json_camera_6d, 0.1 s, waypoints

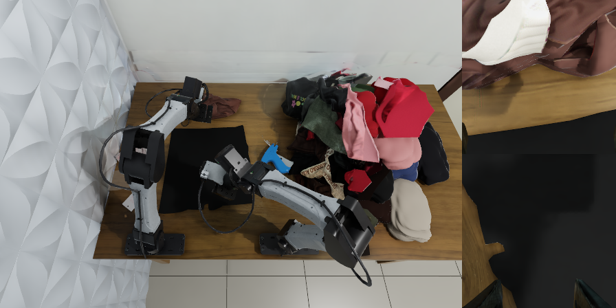R -46 105 860, -50 22 84, 28 -87 40, 49. L -143 -165 1029, 2 -5 100, 99 14 -1, 98. Camera 935, 1 -47 -88
{"right": {"position": [-0.046, 0.105, 0.860], "rotation": [-0.822, -0.432, -0.371, 0.279, -0.874, 0.399], "gripper": 0.049}, "left": {"position": [-0.143, -0.165, 1.029], "rotation": [0.142, -0.988, -0.056, 0.990, 0.143, -0.014], "gripper": 0.098}}

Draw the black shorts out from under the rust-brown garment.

{"right": {"position": [-0.022, 0.086, 0.846], "rotation": [-0.799, -0.499, -0.336, 0.361, -0.845, 0.395], "gripper": 0.049}, "left": {"position": [-0.156, -0.165, 1.003], "rotation": [0.155, -0.987, -0.040, 0.987, 0.157, -0.038], "gripper": 0.098}}
